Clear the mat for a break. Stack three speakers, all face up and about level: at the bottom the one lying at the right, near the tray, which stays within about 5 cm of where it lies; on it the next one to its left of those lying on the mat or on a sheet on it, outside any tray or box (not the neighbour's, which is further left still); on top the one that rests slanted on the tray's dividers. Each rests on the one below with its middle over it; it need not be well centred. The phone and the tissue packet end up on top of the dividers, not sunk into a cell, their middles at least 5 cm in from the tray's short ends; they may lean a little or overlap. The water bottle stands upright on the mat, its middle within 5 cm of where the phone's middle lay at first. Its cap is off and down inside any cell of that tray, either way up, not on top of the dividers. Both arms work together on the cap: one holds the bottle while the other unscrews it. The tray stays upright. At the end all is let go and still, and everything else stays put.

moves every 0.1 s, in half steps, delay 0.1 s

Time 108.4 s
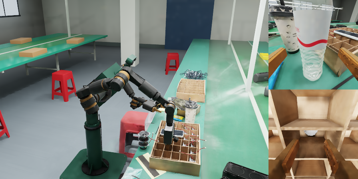C520 R546710559500600500475499403035e482594557 L552697667574508434433500425072e511728782

R502484500 L493498506
R500486500 L495498505
R500488500 L495498503
R500488500 L497498503
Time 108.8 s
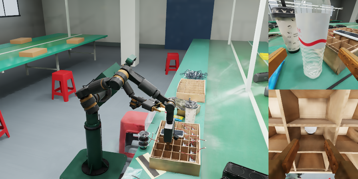C520 R546706559500600499475499403035e481593557 L551697668574508434434500425072e511729782

R500490500 L497500503
R502492500 L497500505
R502492500 L497500505
R500492500 L497500503
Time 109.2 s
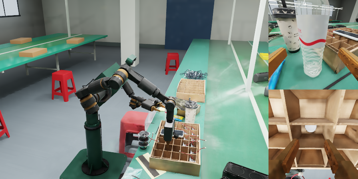C520 R546704558500600499475499403035e480592558 L550696669574508434433500425072e510729783

R500494500 L496500501
R500494500 L497500503
R500494500
R500496500 L499500502
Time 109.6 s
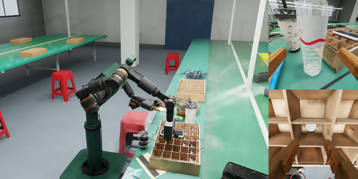C520 R546703558500600499475499403035e480591558 L550696669574508434433500425072e510729783

R500496500 L499498502
R500496500
R500496500 L498500500
R502496500
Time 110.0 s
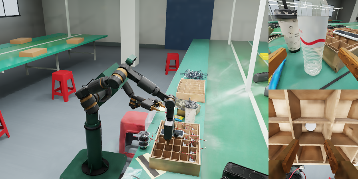C520 R546702558500600499475499403035e479591558 L550696670574508434434500425072e510729783

R502496500 L499500502
R500496500 L499500502
R500496500 L496500501
R500496500
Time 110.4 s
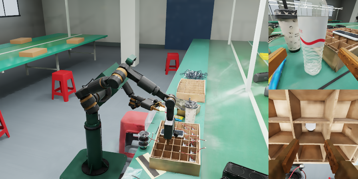C520 R546701558500600499475499403035e479591558 L549696670574508434433500425072e510729783

R500496500 L499500502
hold
hold
hold
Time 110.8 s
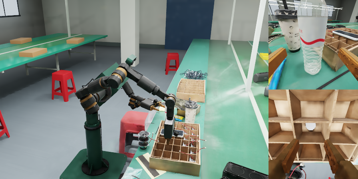C520 R546700558500600499475499403035e479590558 L549696670574508434433500425072e506731782

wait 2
L511506518497488513500e470514487
L528532557494468543500e410534458
L522546565493468549500e398532453
L503528530496486526500e447514478
L497508503
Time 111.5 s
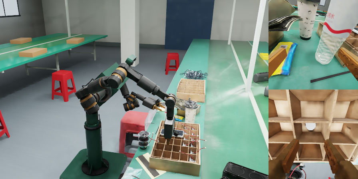C520 R546700558500600499475499403035e479590558 L553703681581527448451482415072e495734777

hold
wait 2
L515510509507498502500e504498499
L547534534521494509500e512496497
L571558557533494519500e517494496
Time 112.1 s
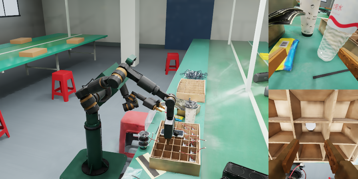C520 R546700558500600499475499403035e479590558 L557706684580534451453487413072e495734776

L572566567535498526500e521494495
L554556559528502524500e519494495
L530534538518502516500e512496497
L512512516506500507500e505498497
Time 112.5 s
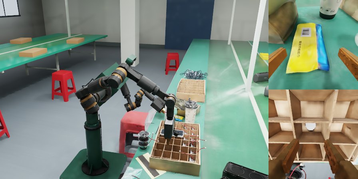C520 R546700558500600499475499403035e479590558 L568718695573556461453499411072e498733775

hold
hold
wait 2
L501502498
L505504495
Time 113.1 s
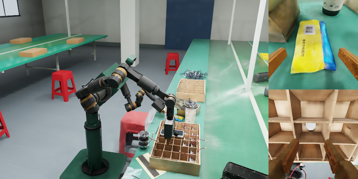C520 R546700558500600499475499403035e479590558 L569719696572557462453500412072e499733775

L505504497
L505502497
L503502497
L503502497
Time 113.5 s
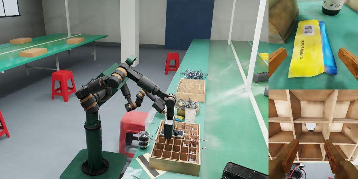C520 R546700558500600499475499403035e479590558 L570720695572557462453500412072e499733775

L503502497
L503502497500498500500
L503502497
L503502497
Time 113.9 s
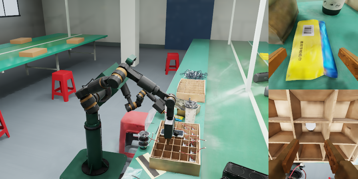C520 R546700558500600499475499403035e479590558 L571720694572558462454500411072e499733774

hold
L502502500
L502504500
L502506500
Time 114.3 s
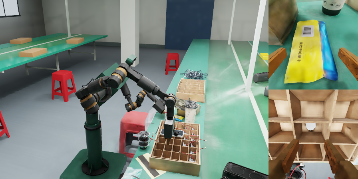C520 R546700558500600499475499403035e479590558 L571721694572557462454500411072e499733774

L500506500
L500504500
L502504500
hold
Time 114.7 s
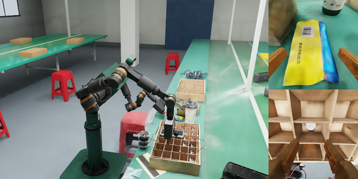C520 R546700558500600499475499403035e479590558 L572721694573557462454500411072e499733774

hold
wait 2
L500506502500498500500
L501510504
L499512502
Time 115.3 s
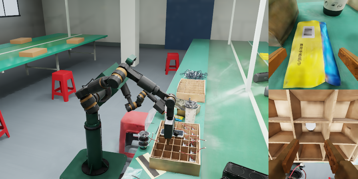C520 R546700558500600499475499403035e479590558 L572721694573557462455500411072e499733775

L499514502
L500512502
L500510500
L500506500502498500495
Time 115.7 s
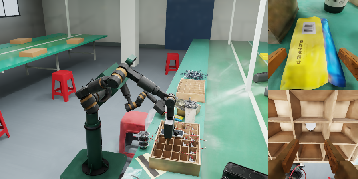C520 R546700558500600499475499403035e479590558 L572724694573557462455500411072e498733776

L500504502502498500495
L500502500500500500491
L500500500500500500491
L498500500500500500491
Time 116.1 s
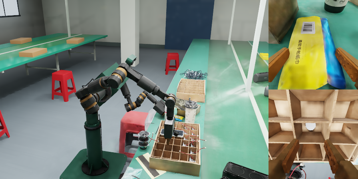C520 R546700558500600499475499403035e479590558 L572724694574556463455500411062e498734776

L498502500500500500491
L500502502500500500495
L500502502500500500495
L500494500500500500495
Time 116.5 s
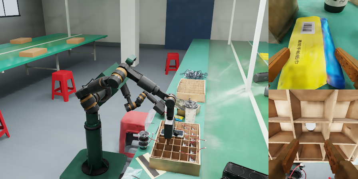C520 R546700558500600499475499403035e479590558 L572724694574556463455500411062e498734776

L500486500500500500505
L500486500
L498488500
L496490501
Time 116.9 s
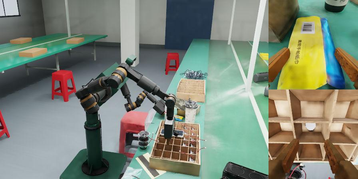C520 R546700558500600499475499403035e479590558 L572723695574557464456500410062e498733775

L496492501
L492490502
L490486502
L494492501
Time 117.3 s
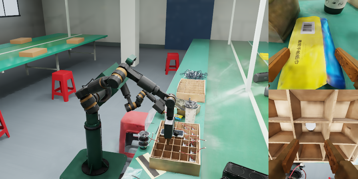C520 R546700558500600499475499403035e479590558 L570721695573557464456500410062e498733774

hold
hold
hold
L492498502500502500500e501500504
L469492510498506500500e498504517
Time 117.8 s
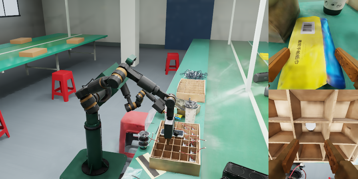C520 R546700558500600499475499403035e479590558 L569720695573557463455500411062e498733775

L441488521497512503500e494508534
L419486530497516503500e491508549
L404488536497520503500e490508558
L398492539498522507500e488508559
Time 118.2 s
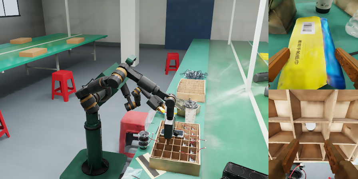C520 R546700558500600499475499403035e479590558 L553715701568557453444497417062e497734783

L407494541498520507500e488504552
L426494535499516506500e488502544
L454500524501510504500e494502524
L483500508e495500514
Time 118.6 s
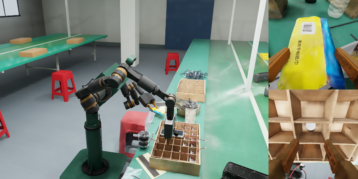C520 R547700558500600499475499403035e479590558 L537715708559559445435494424062e495735792

hold
hold
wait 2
L503492495e508498492
L510472483499506496500e531492474
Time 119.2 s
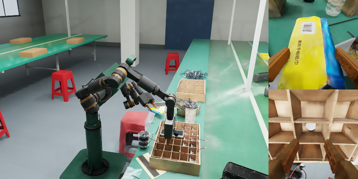C520 R547700558500600499475499403035e479590558 L536715708558560445435494424062e498734791

L519442469498516490500e555482456
L521416458499522488500e579468436
L517394451498526484500e595450417
L503378446499532478500e598434412
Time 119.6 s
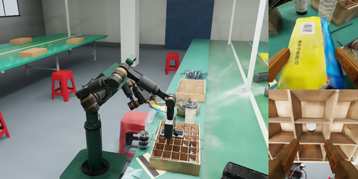C520 R547700559500600499475499403035e479590558 L539698700553555435423499436062e510727779

L490374449502536473500e596420411
L477376454503538470500e586412413
L465388465506536472500e571410421
L461406474506530474500e554416433
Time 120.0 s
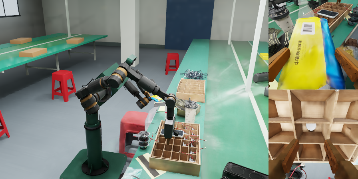C520 R547700559500600499475499403035e479590558 L534674690543548423410518461062e527712763

L467430481505524476500e538434452
L479458489503514485500e521462474
L493484496499504496500e508486490
hold
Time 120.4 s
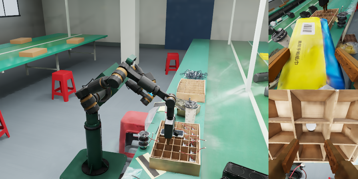C520 R547700559500600499475499403035e479590558 L529664688539545420409529472062e534701755

hold
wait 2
L501502496e501498498
L504504481501498506500e500496492
L505510462503494512500e498490482
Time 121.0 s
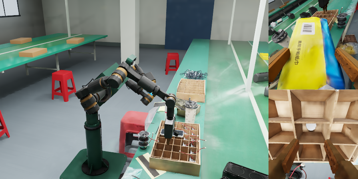C520 R547700559500600499475499403035e479590558 L530664686539546420408527471062e534700754

L507516443504490516500e494488475
L509524428505486519500e492486469
L511530417505482521500e489482464
L513536410507478521500e488480460
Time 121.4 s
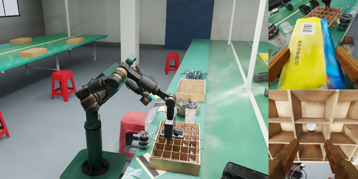C520 R547700559500600499475499403035e479590558 L532669671540554426409515462062e532698748

L516544404507474519500e486478458
L518550403504472517500e481478457
L521556407506470515500e479478456
L524556412505468511500e477476454
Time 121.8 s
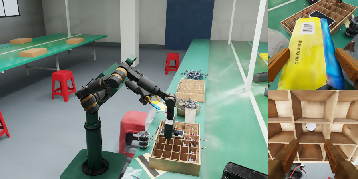C520 R547700559500600499475499403035e479590558 L535679652545562436417505445062e529694740

L528554419501466506500e477476456
L532554428500466502500e476476459
L534550438500468500500e474476461
L537544450498470499500e475478465
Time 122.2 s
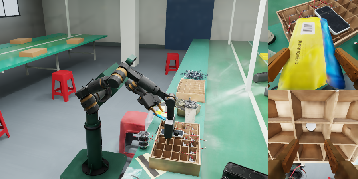C520 R547700559500600499475499403035e479590558 L543692633559565452436501423062e523688730

L538534460495472495500e476480469
L538526468496474493500e476482471
L533518476496478493500e477484475
L529512483494482493500e483488481
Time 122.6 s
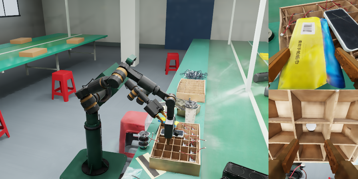C520 R547700559500600499475499403035e479590558 L550698627569561461451501413062e518684724

L520506489497488495500e487492487
L511502493499494496500e492496492
L503502497e498498499
hold
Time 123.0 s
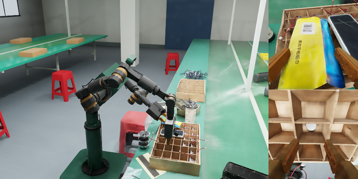C520 R547700559500600499475499403035e479590558 L554699624574558466458500409062e516682721

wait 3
L500504500
L500508500
L500508498
L500508498
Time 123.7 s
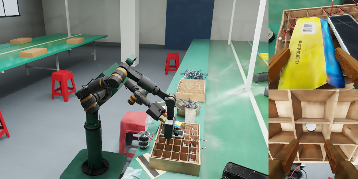C520 R547700559500600499475499403035e479590558 L555699624574557466458500409062e516682721

L500508500
L498506500
L498506500
L500506500
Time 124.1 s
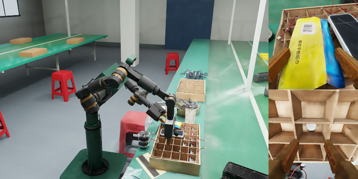C520 R547700559500600499475499403035e479590558 L554700624575557466458500409062e516683721

L500506500
L500504500
L500504500
L500506500
